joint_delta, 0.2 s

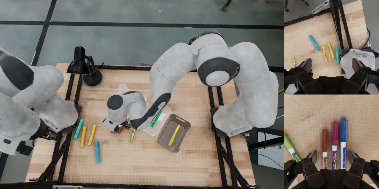R joints -27 43 21 -111 -26 149 -80, -28 140 19, -1 -1 -100, 58 82 -2, 65. L joints -18 -81 -21 -167 -21 87 22, -173 383 351, -1 0 -100, 28 96 0, 85. Camera -305 37 1043, 42 -1 -91, 2 -100 2

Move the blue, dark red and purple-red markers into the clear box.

R505501493499494508506459
